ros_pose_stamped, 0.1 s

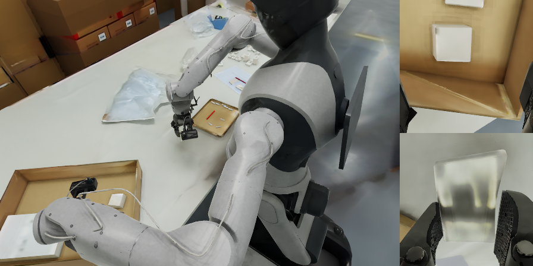R 375 75 92, 0 0 -100, 68 74 0, 39. L 311 566 167, 29 -24 -93, -64 -77 0, 79. Camera -95 609 874, 38 -55 -74, -82 -57 0
right_pose: {position: {x: 0.3754, y: 0.0746, z: 0.0921}, orientation: {x: -0.364, y: -0.931, z: -0.001, w: 0.001}}
right_gripper: {position: 0.0394}
left_pose: {position: {x: 0.3107, y: 0.5662, z: 0.1666}, orientation: {x: 0.924, y: -0.333, z: 0.179, w: 0.064}}
left_gripper: {position: 0.0795}

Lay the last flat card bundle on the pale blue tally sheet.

right_pose: {position: {x: 0.3766, y: 0.0419, z: 0.1123}, orientation: {x: -0.416, y: -0.909, z: -0.001, w: 0.000}}
right_gripper: {position: 0.0000}
left_pose: {position: {x: 0.3106, y: 0.5664, z: 0.1664}, orientation: {x: 0.924, y: -0.333, z: 0.179, w: 0.065}}
left_gripper: {position: 0.0796}
